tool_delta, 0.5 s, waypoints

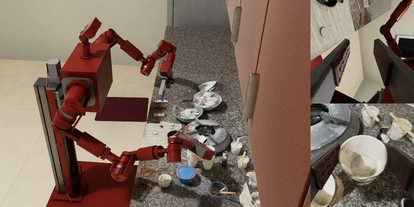R 250 1140 1285, 58 62 53, 67 -1 -74, 56. L 31 1061 1633, -24 44 -87, -13 -90 -42, 30. Camera 1254, 0 56 83, 100 0 0

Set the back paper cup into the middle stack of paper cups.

R495500503500500501498 L500500500500500500500
